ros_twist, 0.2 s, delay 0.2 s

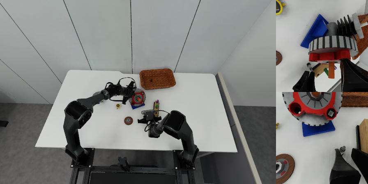R 289 -93 45, 79 13 -61, 16 -99 1, 28. L 398 14 150, 35 -45 -82, 76 -37 53, 0. Camera -117 -13 1014, 52 -1 -85, 2 -100 2

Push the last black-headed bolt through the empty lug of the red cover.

right_twist: {linear: {x: 0.001, y: 0.001, z: -0.003}, angular: {x: 0.00, y: 0.00, z: 0.00}}
right_gripper: {position: 0.030}
left_twist: {linear: {x: 0.000, y: 0.000, z: 0.000}, angular: {x: 0.00, y: 0.00, z: 0.00}}
left_gripper: {position: 0.000}
